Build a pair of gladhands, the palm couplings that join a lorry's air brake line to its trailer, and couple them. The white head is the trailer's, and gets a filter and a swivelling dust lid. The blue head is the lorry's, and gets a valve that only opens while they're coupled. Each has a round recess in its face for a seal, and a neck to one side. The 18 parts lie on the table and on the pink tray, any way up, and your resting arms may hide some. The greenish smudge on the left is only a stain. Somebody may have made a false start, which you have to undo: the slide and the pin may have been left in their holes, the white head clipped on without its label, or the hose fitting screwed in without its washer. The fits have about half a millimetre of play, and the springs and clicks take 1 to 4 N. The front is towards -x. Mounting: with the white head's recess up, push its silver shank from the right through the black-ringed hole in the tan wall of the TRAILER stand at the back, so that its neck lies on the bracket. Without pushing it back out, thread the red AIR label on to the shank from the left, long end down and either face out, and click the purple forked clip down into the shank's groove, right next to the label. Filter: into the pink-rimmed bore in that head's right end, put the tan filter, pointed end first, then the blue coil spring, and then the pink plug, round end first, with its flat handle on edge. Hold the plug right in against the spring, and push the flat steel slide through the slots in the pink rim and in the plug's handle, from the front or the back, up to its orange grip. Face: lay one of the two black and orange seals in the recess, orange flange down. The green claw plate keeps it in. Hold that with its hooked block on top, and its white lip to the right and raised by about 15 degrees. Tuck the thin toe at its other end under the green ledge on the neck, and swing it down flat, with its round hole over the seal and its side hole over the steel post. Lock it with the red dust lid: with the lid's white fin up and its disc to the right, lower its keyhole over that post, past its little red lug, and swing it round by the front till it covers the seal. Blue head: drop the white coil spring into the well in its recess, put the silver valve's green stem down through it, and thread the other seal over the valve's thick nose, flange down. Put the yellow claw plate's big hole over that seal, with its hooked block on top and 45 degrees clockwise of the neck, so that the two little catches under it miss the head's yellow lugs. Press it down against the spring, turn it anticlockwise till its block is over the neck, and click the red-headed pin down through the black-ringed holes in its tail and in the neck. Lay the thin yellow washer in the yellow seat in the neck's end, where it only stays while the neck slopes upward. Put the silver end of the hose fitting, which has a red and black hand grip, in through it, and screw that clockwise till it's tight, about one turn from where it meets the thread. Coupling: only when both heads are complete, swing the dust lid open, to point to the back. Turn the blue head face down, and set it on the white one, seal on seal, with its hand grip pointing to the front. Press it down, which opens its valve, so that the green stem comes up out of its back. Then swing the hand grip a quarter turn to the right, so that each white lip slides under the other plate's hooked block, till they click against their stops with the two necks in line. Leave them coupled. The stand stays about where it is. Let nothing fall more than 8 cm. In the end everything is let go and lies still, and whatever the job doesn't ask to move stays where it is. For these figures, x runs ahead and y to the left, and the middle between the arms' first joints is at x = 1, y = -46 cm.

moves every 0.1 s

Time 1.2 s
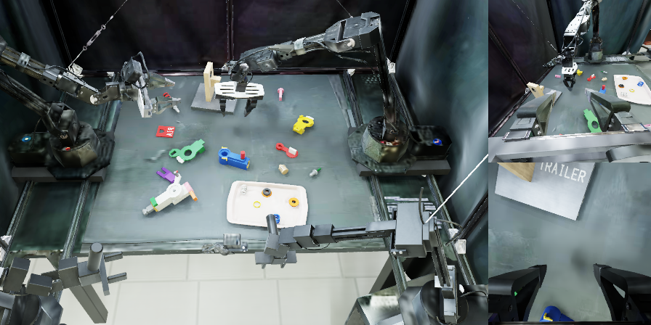C549 R494739509484598511402485488061 L451702494594517531529513405061

R500493500 L505502495497503503500
R500486500 L510504490494505506500
R499477500 L515504486490508509500
R496466501 L518502482487509510500
R506461499501501504500 L514501485489507511500
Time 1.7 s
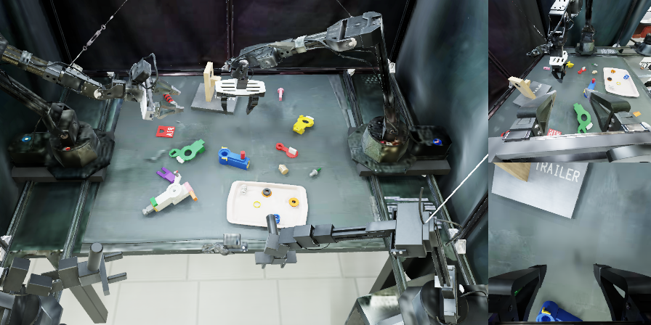C549 R496735508487599510401488489061 L455707488593533519518504402061

R517460498501501505500 L511499487491506510500
R525464496500502504500 L509499489492505509500
R530468496500502504500 L507498492493504508500
R533471495500503503500 L505498493493504509500
R535472496500503503500 L504497494493503509500
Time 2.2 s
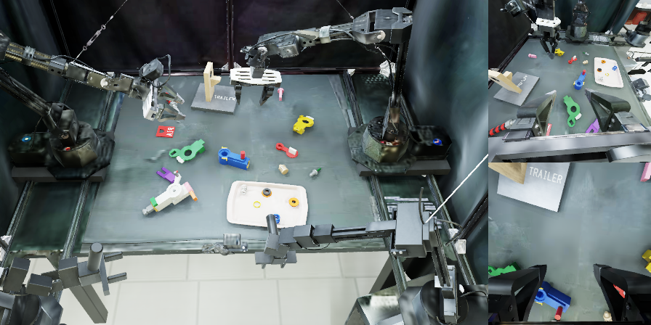C549 R508722505484598510402485491061 L457710483586550506511494401061

R526478499500503502500 L504494496495502506500
R527480499499503502500 L502495497497501506500
R531480499499503502500 L501495497497501508500
R536478498499503503500 L500496497497502510500
R527484499500502502500 L501494499498502506500
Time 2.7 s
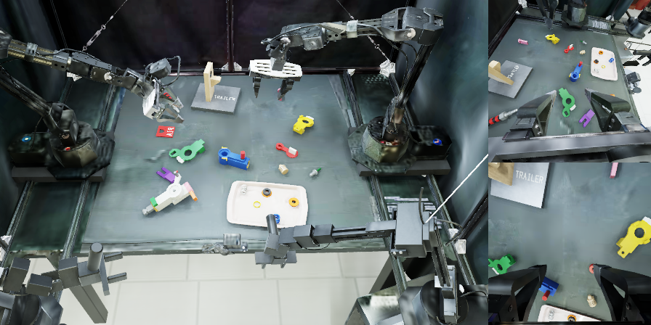C549 R521714503481598510402482495061 L456711481578563500510489401061

R529488499500503502500 L499494501497500506500
R534491497500503502500 L498493501496499508500
R540491496499504502500 L496494501496499510500
R529493498499503502500 L497494501497500507500
R530494498500503501500 L497492502498499506500
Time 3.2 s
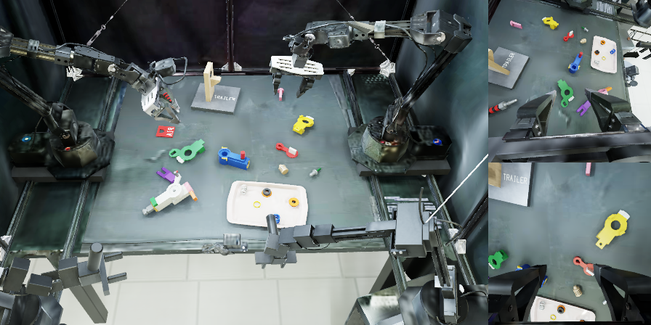C549 R534710500479597510402479498061 L453712481568573497512485402061

R535494497500503501500 L495492503497498508500
R540493496499504501500 L493491503497498510500
R529495498499503501500 L496492503498498507500
R529496498499503501500 L494491504499497507500
R533496496499502500500 L493491505499496508500
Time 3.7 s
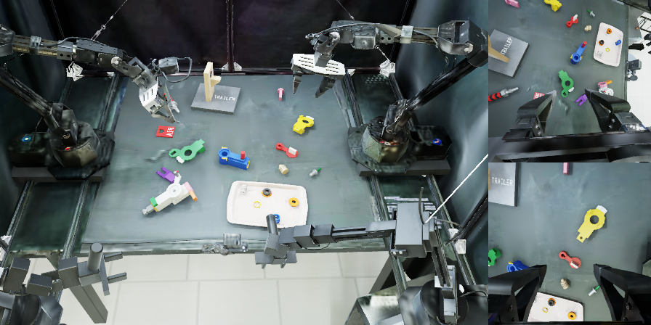C549 R549707498477597510403476503061 L449712481555583496517484403061

R536495496499503500500 L491490506498497508500
R530496497 L494490505499497506500
R516499499 L490489507499495508500
R506502501 L488488507499495510500
R501503501 L488488508499495510500
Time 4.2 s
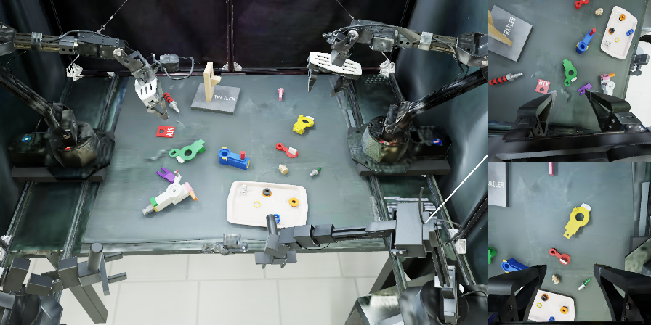C549 R558705496476596510403475505061 L443711484541591497525485404061

R500503501 L490489507499495508500
R500502502 L492489506500496506500
R500502502 L494489505500496504500
R500503502 L495489505500496503500
R500502502 L495489505500497503500
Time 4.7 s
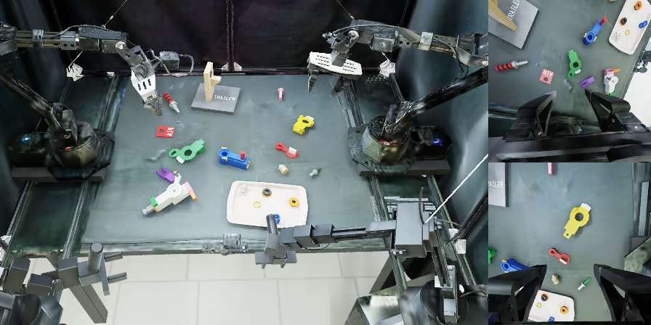C549 R558705496476596510403475505061 L438709486530595497531488406061

R500502502 L495489505500497503500
R500502502 L497490504501497502500
R499502502 L500491503
R499503502 L502492502
R499502502 L503492501
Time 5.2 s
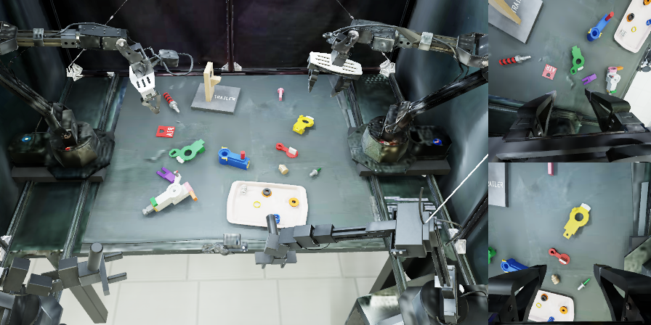C549 R558705496476597510403475505061 L437708487526597499534489407061

R499502502 L503492501
R499502502 L503492501
R499502501 L503492501
R499502501 L503492501
R499501501 L503493501
L502494500
L502495500
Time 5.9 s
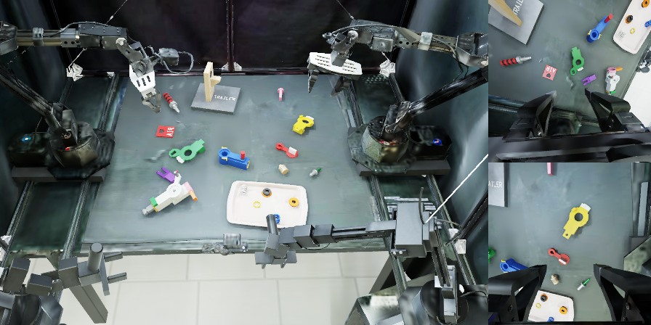C549 R558705496476597510403476505061 L437708487527596499534489407061

L501496500
L501497500
L501497500
L501497500
L501497500
L501497500
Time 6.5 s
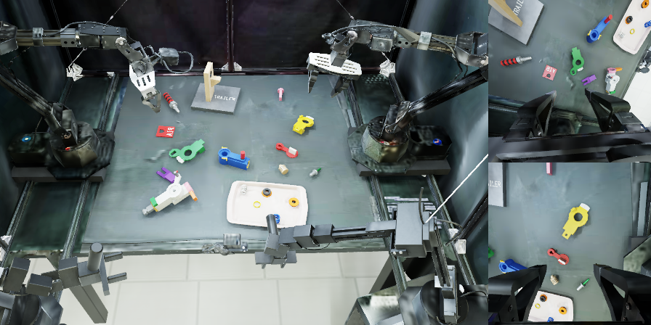C549 R558706496477597510403477505061 L437707487527596499535489407061

L501497500
L501498500
hold
hold
hold
L509500489495498497485
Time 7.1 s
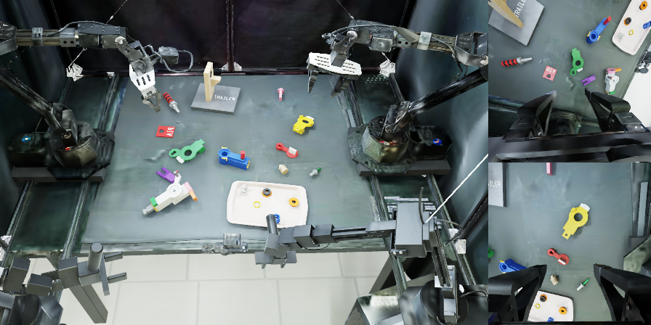C549 R558706496477597510403477505061 L437707487528596499534489407061

L518500479491496494485
L524500470487495492491
L527500466486495491500
L522500472488496493500
L521500471487495494500
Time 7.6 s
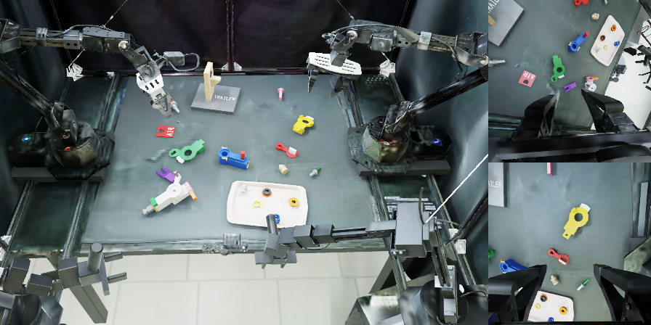C549 R558706496477597510403476505061 L447706475540591485541469414046

L521500468485493494500
L517500473488495495500
L516500471487494496500
L518500468484492496500
L513502475488495497500
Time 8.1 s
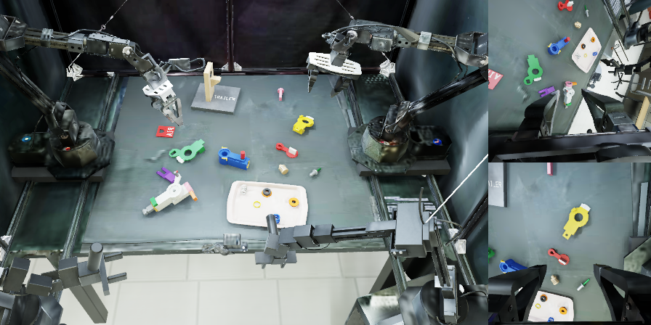C549 R558706496477597510403476505061 L456703463550582473546448428046

L512502474487494498500
L514501471484492498500
L516499466481490498500
L515499465481490499500
L514500467481489500500
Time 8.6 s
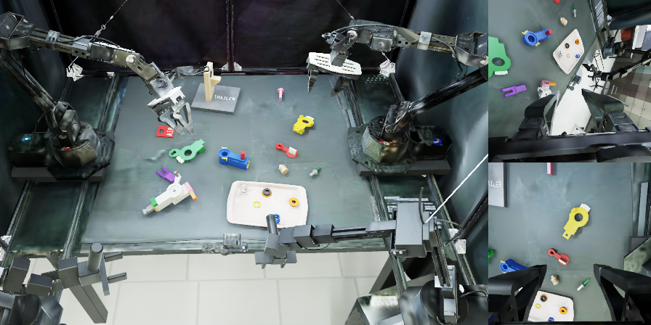C549 R558705496477597510403476505061 L464701450558572462553431451046

L513499469481489500500
L512500471481489501500
L511500473481489502500
L510502474481488503500
L509502475482488503500
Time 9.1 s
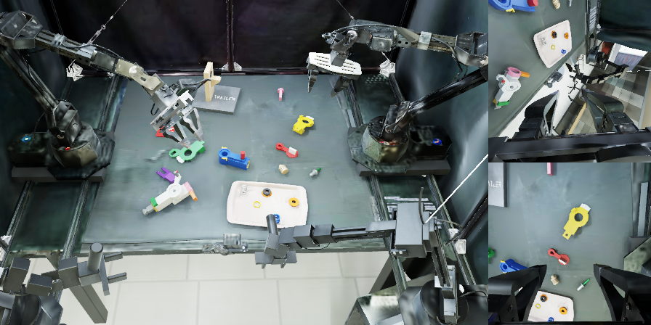C549 R558705496477597510403476505061 L470698438566559454560421485046

L508503478482488504500
L507504479482488505500
L506506482482487506500
L505506482483487506500
L504508484484487507500
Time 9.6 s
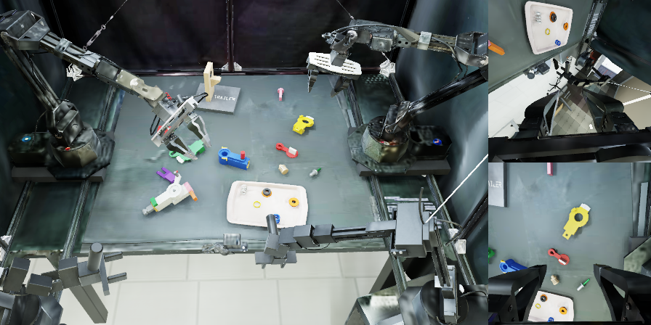C549 R558705496477597510403476505061 L474697430572551453565426519046

L504509485484487507500
L502511487484486507500
L502512488484486508500
L500514489485486509500
L500516490485486510500
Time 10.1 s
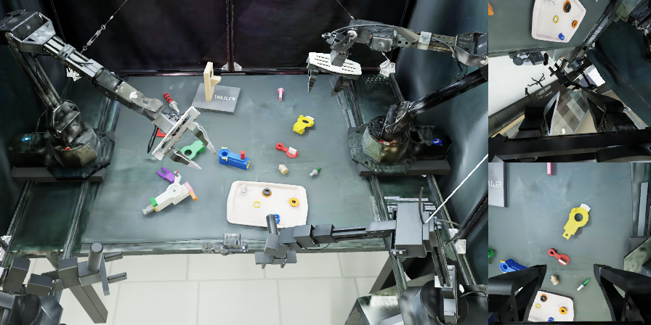C549 R558705496477597510403476505061 L477699424577547458563442551046

L498517491486486510500
L497518492487485510500
L495520494487485510500
L494522495488485511500
L493524496488484511500
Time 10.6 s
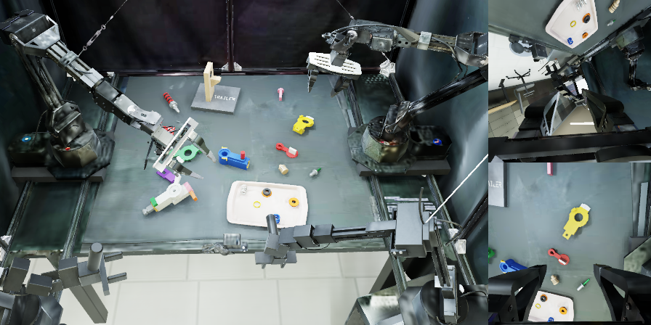C549 R558705496477597510403476505061 L477704421580550467554463576046

L492525497488484511500
L490526498489484511500
L488526499490484511500
L486527500491483512500
L484529501492483512500
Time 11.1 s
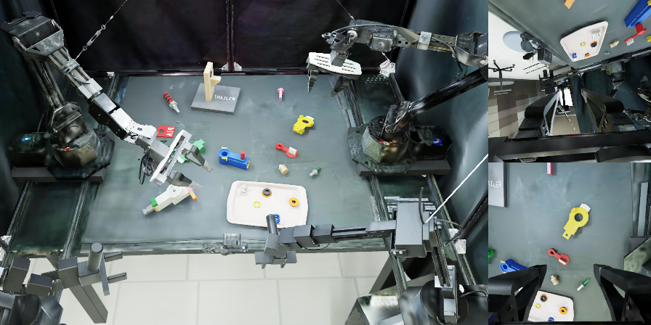C549 R558705496477597510403476505061 L475711420580556477538483591046

L482530502492482512500
L480530503492482512500
L477531504493482512500
L476532505494482512500
L473532507495481512500
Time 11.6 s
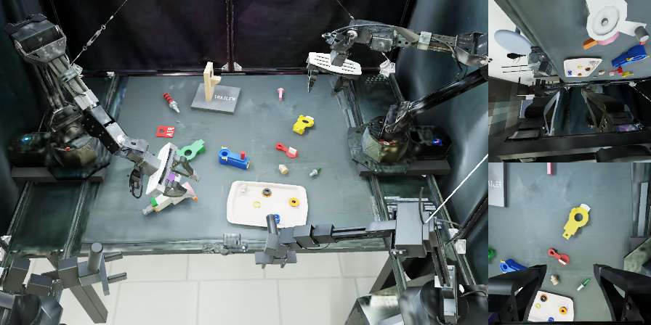C549 R558705496477597510403476505061 L467722421573568493508501600046

L471531508496481512500
L468531509497481512500
L467531509498480512500
L464530511500480511500
L463528512500480511500
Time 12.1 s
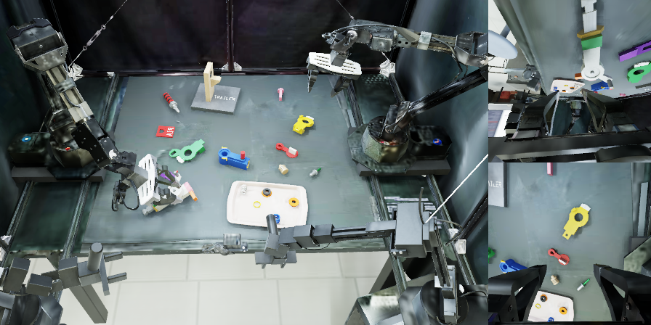C549 R558705496477597510403476505061 L455733424561578511476504597046

L473520510501487508500
L475518511502489507500
L476517511502489506500
L475516511502489506500
L478514509502492505500
